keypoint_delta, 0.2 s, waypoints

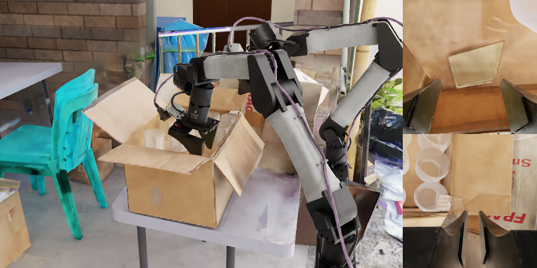R 123 409 1332, -66 57 49, 21 -49 85, 16. L -1 520 1099, -19 97 11, 35 -3 93, 87. Camera 693, 0 39 92, 100 1 0

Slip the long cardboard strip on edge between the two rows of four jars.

R523496514500483527501464526 L500506509495499499496497498
